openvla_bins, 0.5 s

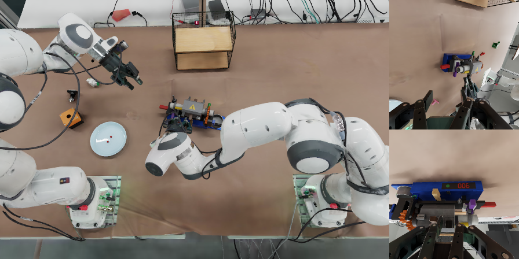R -60 -53 1006, 20 -54 82, -97 -22 10, 25. L -263 -199 960, 60 60 53, 76 -24 -60, 59. Camera 1055, -2 -33 -94

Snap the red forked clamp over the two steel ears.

105 152 136 138 122 105 1 177 141 123 123 103 140 1
